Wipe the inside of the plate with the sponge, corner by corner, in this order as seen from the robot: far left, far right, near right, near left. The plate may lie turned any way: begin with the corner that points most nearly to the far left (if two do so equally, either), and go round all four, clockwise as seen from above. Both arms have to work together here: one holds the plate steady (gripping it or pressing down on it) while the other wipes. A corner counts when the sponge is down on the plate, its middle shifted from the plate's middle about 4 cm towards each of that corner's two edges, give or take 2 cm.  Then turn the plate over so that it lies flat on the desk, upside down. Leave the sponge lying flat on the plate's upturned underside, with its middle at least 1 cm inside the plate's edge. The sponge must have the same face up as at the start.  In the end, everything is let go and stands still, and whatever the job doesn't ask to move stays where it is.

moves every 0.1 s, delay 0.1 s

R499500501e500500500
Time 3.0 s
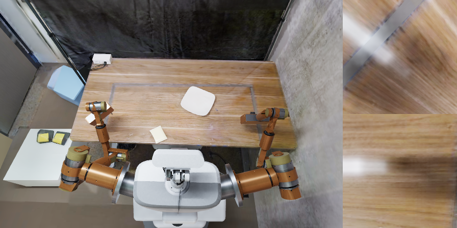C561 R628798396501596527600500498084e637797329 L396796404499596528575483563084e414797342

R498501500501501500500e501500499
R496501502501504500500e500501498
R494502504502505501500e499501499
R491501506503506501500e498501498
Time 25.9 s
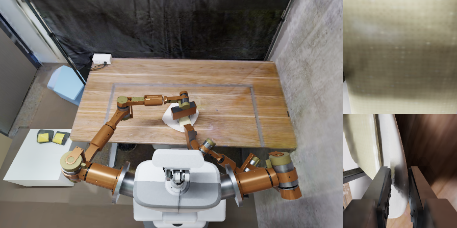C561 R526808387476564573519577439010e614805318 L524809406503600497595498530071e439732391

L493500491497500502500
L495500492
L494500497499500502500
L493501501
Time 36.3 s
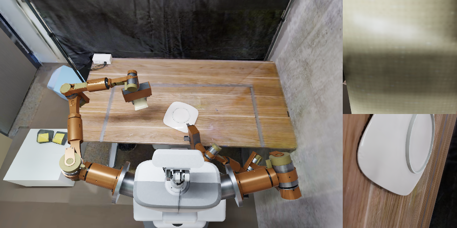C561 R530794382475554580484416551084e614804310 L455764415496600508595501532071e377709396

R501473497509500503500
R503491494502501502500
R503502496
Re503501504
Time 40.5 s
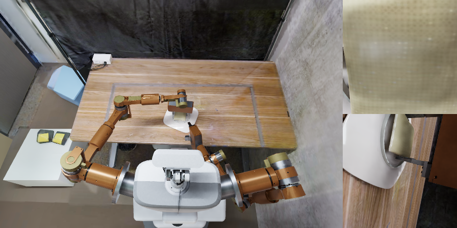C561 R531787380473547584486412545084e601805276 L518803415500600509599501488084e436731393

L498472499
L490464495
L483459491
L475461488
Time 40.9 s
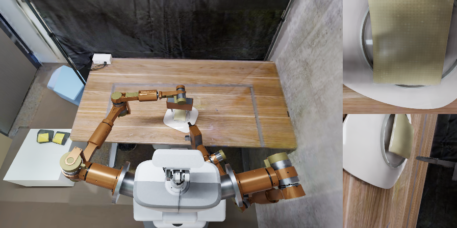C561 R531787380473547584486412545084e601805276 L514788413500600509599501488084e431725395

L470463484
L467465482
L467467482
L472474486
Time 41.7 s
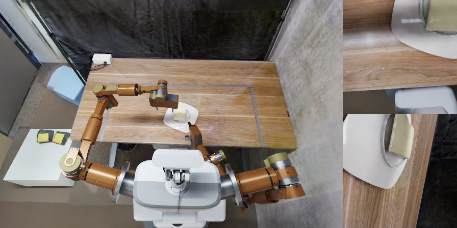C561 R531787380473547584486412545084e601805276 L494767403500600509599501489084e414717399

hold
hold
hold
hold
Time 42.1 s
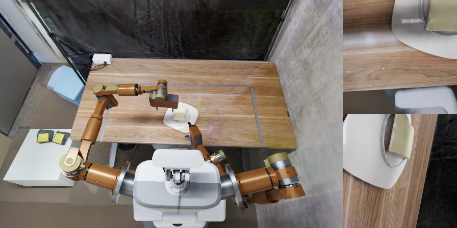C561 R531787380473547584486412545084e601805276 L494767403500600509599501489084e414717399

hold
hold
hold
hold
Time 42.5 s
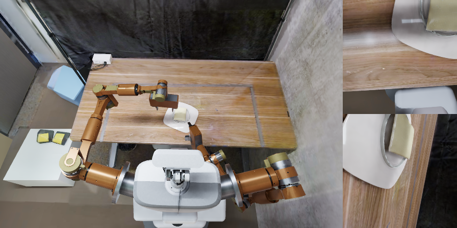C561 R531787380473547584486412545084e601805276 L495767403500600509599501489084e414717399

hold
hold
hold
hold
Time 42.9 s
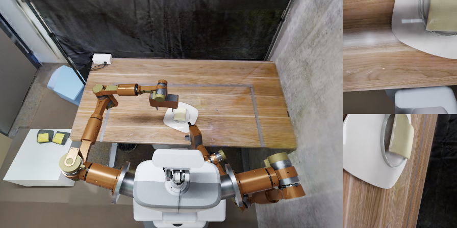C561 R531787380473547584486412545084e601805276 L495767403500600509599501489084e414717399

done
